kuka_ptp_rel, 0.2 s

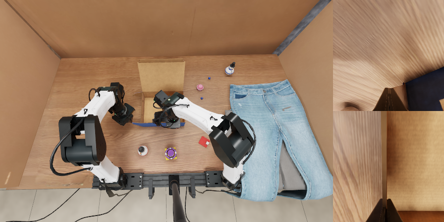R joints 43 115 83 -58 -1 -47, 274 -2 64, -1 0 -100, 100 -1 -1, 2. L joints 1 108 69 -60 11 -50, 291 219 61, -16 -19 -97, 78 -62 0, 2. Camera 43 25 826, 36 0 -93, -3 -100 -1

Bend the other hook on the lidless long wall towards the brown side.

R: PTP_REL {A1 0.02, A2 0.01, A3 0.00, A4 0.03, A5 -0.04, A6 0.08}
R: GRIP(0.0)
L: PTP_REL {A1 -1.70, A2 2.38, A3 3.00, A4 -2.39, A5 -2.05, A6 11.98}
L: GRIP(0.0)
